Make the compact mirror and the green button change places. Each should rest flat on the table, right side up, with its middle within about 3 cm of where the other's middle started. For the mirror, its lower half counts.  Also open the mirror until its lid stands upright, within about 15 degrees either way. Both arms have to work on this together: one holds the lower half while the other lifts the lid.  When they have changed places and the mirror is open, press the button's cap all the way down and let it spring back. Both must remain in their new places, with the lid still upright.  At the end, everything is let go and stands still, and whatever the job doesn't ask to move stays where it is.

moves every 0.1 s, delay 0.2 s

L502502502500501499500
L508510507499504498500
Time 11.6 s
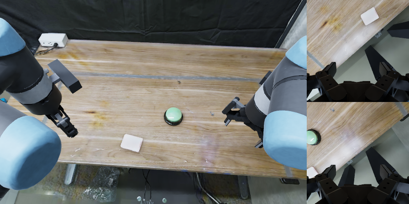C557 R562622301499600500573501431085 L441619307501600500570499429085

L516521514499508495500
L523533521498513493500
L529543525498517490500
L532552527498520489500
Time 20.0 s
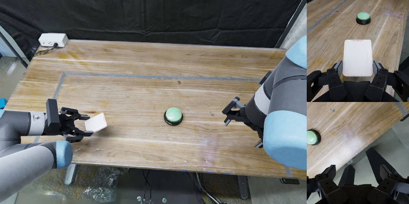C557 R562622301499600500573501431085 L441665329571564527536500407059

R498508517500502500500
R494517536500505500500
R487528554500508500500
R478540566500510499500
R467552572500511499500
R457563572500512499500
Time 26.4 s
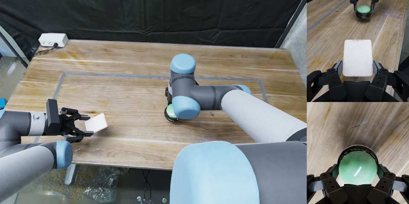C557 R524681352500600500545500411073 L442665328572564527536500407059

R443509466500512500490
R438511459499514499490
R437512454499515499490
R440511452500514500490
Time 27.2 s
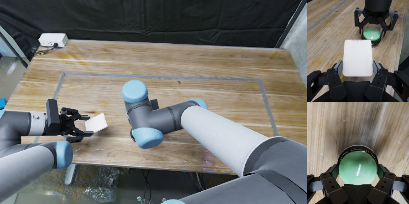C557 R486686329500600500516500401073 L442665328572564527536500407059

R491504487
R498502495
R500502497
R500501497
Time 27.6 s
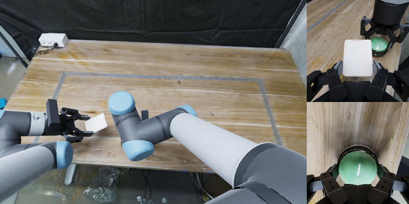C557 R479688322500600500508501400073 L442665328572564527536500407059

R500502498
R500502498
R500501498
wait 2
R500502500
R500503500
R500503500
R500503499
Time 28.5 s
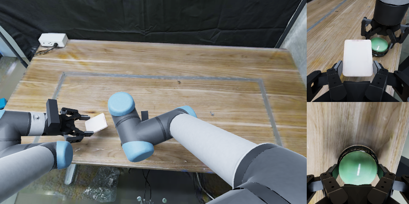C557 R479688322500600500509500400073 L442665328572564527536500407059

R500504499
R500504499
R500504500
R500504500
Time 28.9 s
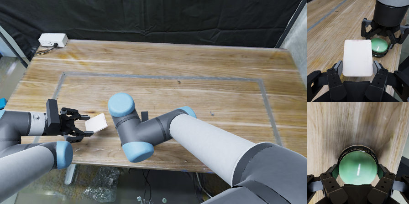C557 R479689321500600500509500400073 L442665328572564527536500407059

R500504500
R500504500
R500504500
R500504500
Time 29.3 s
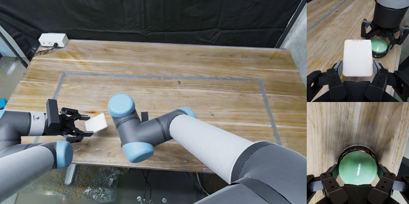C557 R478690322500600500509501400073 L442665328572564527536500407059

R500500500
hold
R500499500
hold
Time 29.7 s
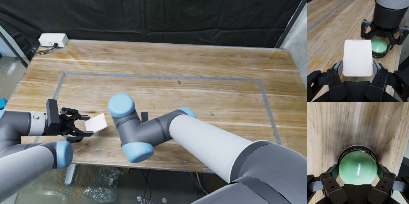C557 R478690321500600500509500400073 L442665328572564527536500407059

hold
R500500501500500500514
R500499501500500500512
R500499501500500500512
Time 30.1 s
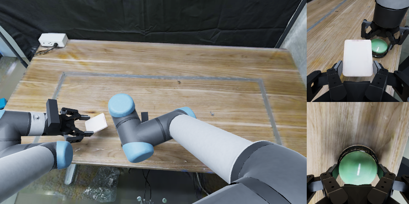C557 R479690321500600500509500400073 L442665328572564527536500407059

R500499501500500500507
R500490501
R500481500
R507472505500500506500
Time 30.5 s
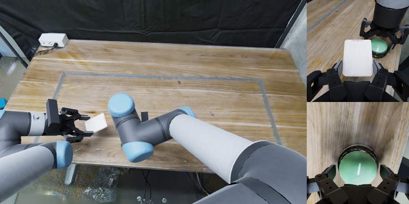C557 R478689321500600500509500400085 L442665328572564527536500407059

R513470509499500511500
R523470515498500518500
R526473516498500520500
R531475518497500522500
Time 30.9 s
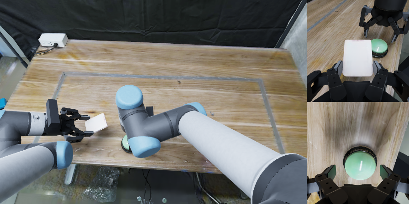C557 R482679324489599499509500400085 L442665328572564527536500407059

R530475518497500522500
R531475518497500523500
R530475517497500523500
R531475517497500522500
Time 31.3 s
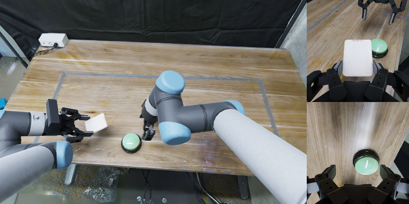C557 R493670331461592497509500400085 L442665328572564527536500407059

R531474518497500522500
R531474519498500522500
R530473520498500523500
R528476518498500523500
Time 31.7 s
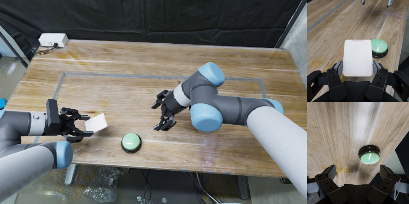C557 R504661336437577494509500400085 L442665328572564527536500407059

R526477517497501523500
R521483513497501519500
R517486511498500516500
R509493506499500509500
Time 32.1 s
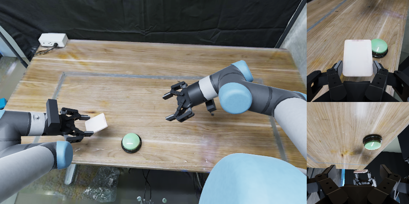C557 R514652342418557493509500400085 L442665328572564527536500407059

R504497504500500504500
hold
hold
hold
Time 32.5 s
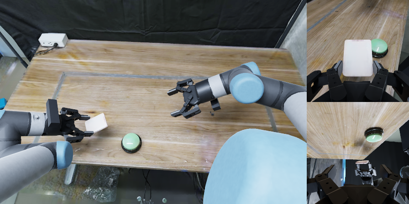C557 R516651343414550492509500400085 L442665328572564527536500407059

L510498507501501499490
L538491525503505495490
L576484541505511490490
L609479545505516485490
L623481532504518483490
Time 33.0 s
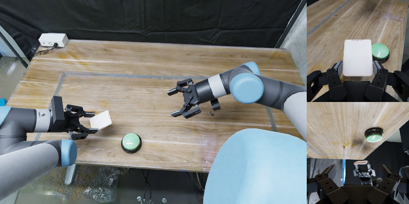C557 R516651343414550492509500400085 L454662335576559525531501405059

L614485515502517485490
L580492502501512490490
L537496499500506495490
L509499500
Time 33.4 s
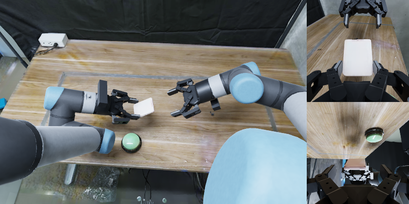C557 R516651343414550492509500400085 L494657342590544509510500401059

hold
hold
hold
R491505499
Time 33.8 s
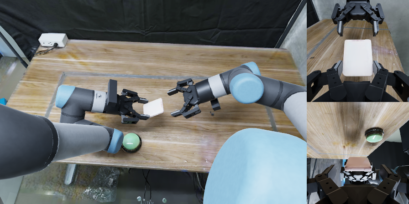C557 R516651343414550492509500400085 L496657342590542508509499400059

R473514496
R465518494
R475512495
R491505497
R498501497
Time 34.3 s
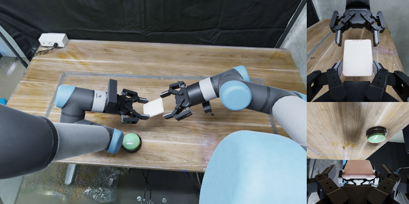C557 R507655343414550493509501400085 L496657342590542508509500400059

R498501497
R498501497
R498501497
R499501498
hold
R499500499500500500483
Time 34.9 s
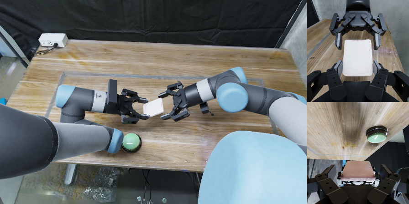C557 R507656343414550493509500400085 L496657342590542508509500400059

R499500499500500500483
R500500500500500500478
R500499500500500500492
R501499500500500500488
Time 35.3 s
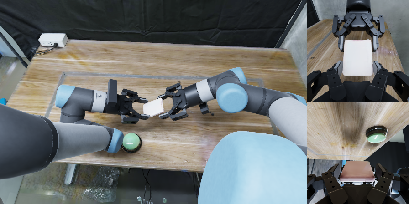C557 R507656342414550492509500400068 L496657342590542508509500400059

R501499501500500500494
R501500501500500500485
R500500501500500500488
R500500500500500500488
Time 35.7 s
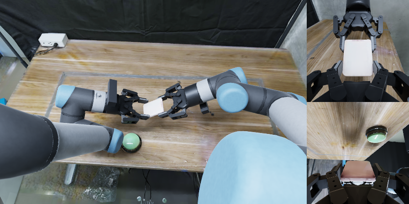C557 R507655343414550493509500400059 L496656342590542508509499400059

R501500500500500500488
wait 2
L498497500500500506490
L497493499499500511490
L496487499498500518490
L496484499498500520490
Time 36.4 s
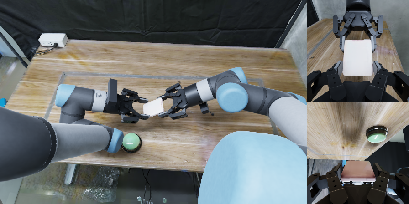C557 R507655342414550493509500400059 L496656342588547507509500400059

L497481500498500523490
L499480500498500522490
L502479500498500522490
L504479501498500522490
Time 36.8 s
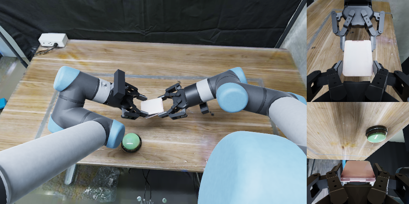C557 R507655342414550492509500400059 L495650341572570506509499400059

L506479501498500522490
L507479501498500522490
L510480501498500522490
L512481501498500522490
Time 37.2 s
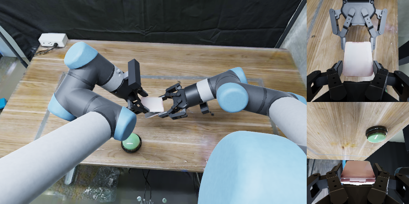C557 R507655342414550492509500400059 L496645342552585504509499400059

L514482501498500521490
L515483501498501521490
L513487501498501516490
L510492501499500511490
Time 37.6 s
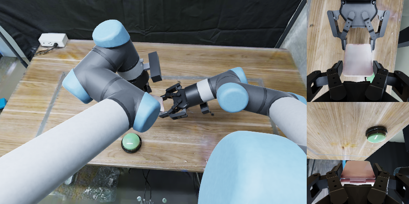C557 R507655342414550492509500400059 L499640342526597502509500400059

L507496500500500506490
L506496500500500505490
L506497500499500505490
L506497500499500504490
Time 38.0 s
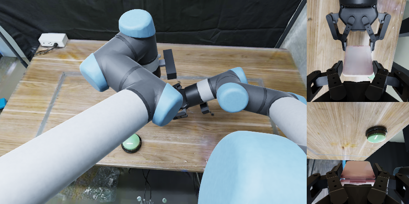C557 R507655342414550492509500400059 L502637342511599501509500400059

L505497500500500504490
L504498500500500503490
L504498500500500504490
L503499500
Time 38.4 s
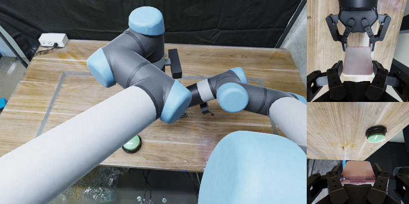C557 R507655342414550492509500400059 L503636342506600501509500400059

L504499500500501502490
L503499500499500502490
L504499500499500503490
L504499500500500503490
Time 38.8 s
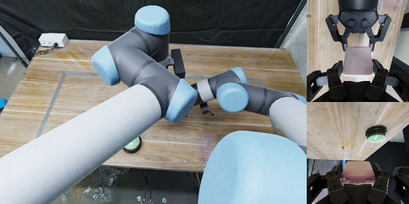C557 R507655342414550492509500400059 L504636342502600500509500400059

L504499500500501503490
L504499500500500503490
L504499500499500504490
L504499500500500503490
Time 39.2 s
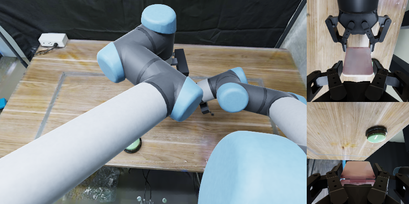C557 R507655342414550492509500400059 L505635342499600500509500400059

L503499500500501503490
L502500500
hold
hold
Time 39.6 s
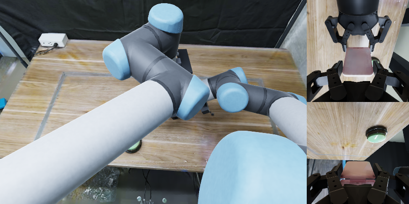C557 R507655342414550493509500400059 L506635343495600500509500400059

hold
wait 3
R500500500500500500526
R500499500500500500526
R500499500500500500526
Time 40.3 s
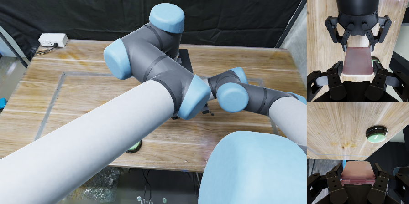C557 R507655342414550493509500400059 L506635343495600500509500400059

R500499500500500500517
R509493502
R519486503
R534475505
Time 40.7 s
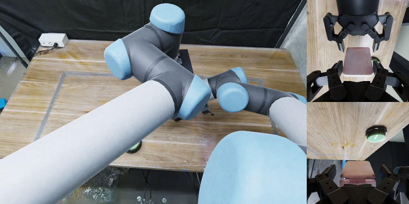C557 R507655342414550492509500400084 L506635343495600500508500400059

R542470506
R550464507501499496500
R552463507502498492500
R550459501503498488500
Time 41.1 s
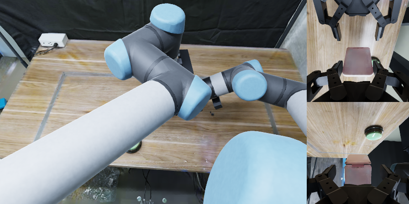C557 R521645344414550492509500400084 L506635342495600500508500400059

R547456495504498486500
R538451484504497485500
R533449478504497485500
R526448471503497485500
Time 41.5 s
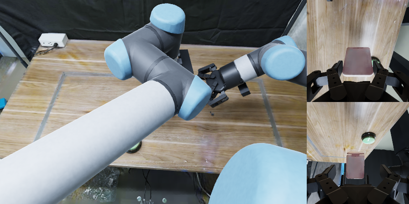C557 R538630342424564491513502401084 L506635342495600500508500400059

R524448470503497485500
R520448467503497485500
R519448466504497485500
R517448465504497485500
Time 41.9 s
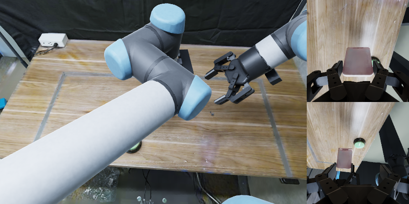C557 R545611331438578490518502402084 L506635342495600500508500400059

R517448465504497485500
R516448464504497485500
R516449463504497485500
R516448464504497485500
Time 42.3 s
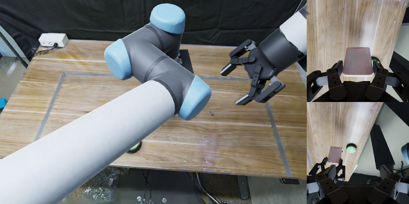C557 R551592317454588492522502403084 L506635342495600500508500400059

R516449464503497485500
R515452466503497485500
R514456468503497485500
R511466476504498486500
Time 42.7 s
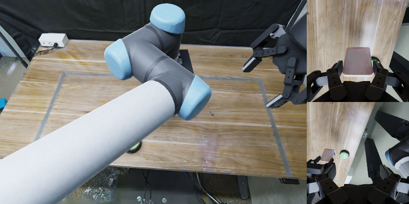C557 R555574304472596493527501404084 L506635342495600500508500400059

R508474482503498488500
R504487491502499494500
R502494496
hold
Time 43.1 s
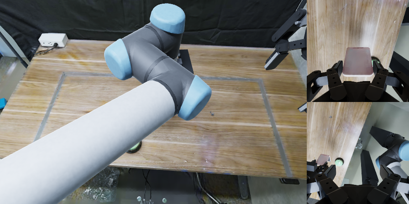C557 R558563297487599496530500404084 L506635342495600500508500400059

hold
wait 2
L504503502499499502490
L515512509498499506490
L529526517496499512490
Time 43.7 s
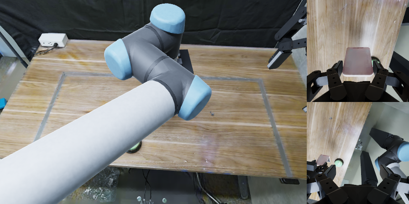C557 R558563297486599496529501404084 L506635343494600500509500400059

L542542524495499518490
L550555525495499522490
L553564523497499524490
L551567518498501524490
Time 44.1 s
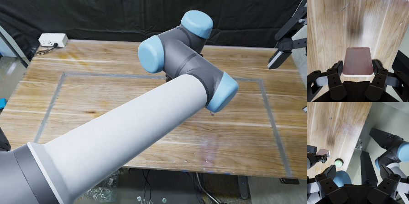C557 R558563297486599496529500404084 L520648350475597495510497401059

L545565512499501522490
L535555507499502517490
L521537503500501511490
L508517501500501505490
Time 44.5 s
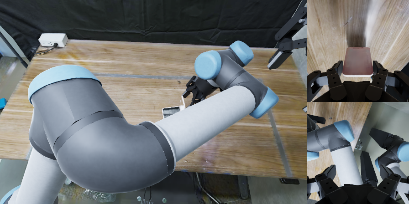C557 R558563297486599496529500404084 L537671354450586495509499400059

L501505500
hold
hold
hold
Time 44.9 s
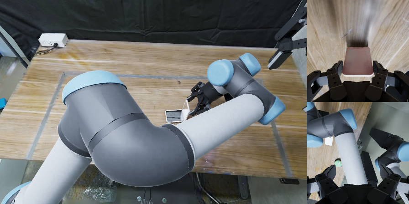C557 R558563297486599496529500404084 L540675354446584495509500400059

L499502500
L499503500
L499504500
L499504500
L499504500
L499504500
L499503500
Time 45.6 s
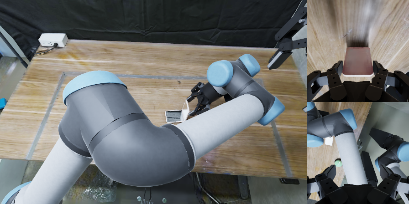C557 R558563297486599496529500404084 L539676354446584495509500400059

L499503500
L499503500
L499504500
L499504500
L499505500
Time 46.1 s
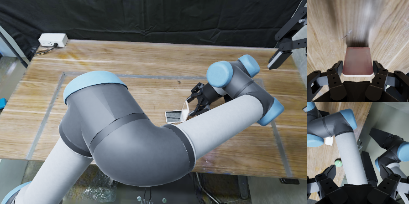C557 R558563297486599496529500404084 L540677354446584495509500400059

L499505500
L499504500
L499503500
L500500500
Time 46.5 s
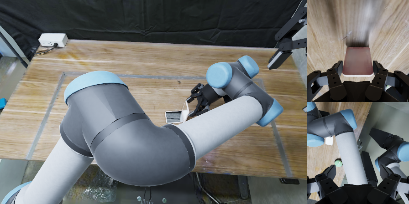C557 R558563297486599496529500404084 L540678354446584495509500400059

hold
hold
hold
hold
L500501500500500500526
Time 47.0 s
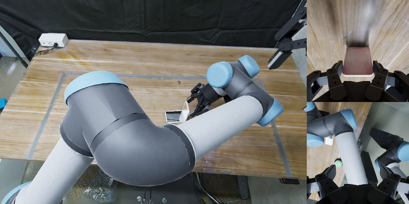C557 R558563297486599496529500404084 L540678354446584495509500400059

L500500500500500500526
L500500500500500500526
L500499500500500500518
L500494500500500500505
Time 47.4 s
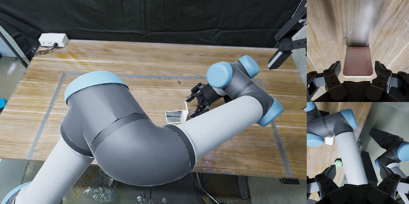C557 R558563297486599496529500404084 L540678354446584495509500400080

L500488500
L500479500
L501472500
L501472501
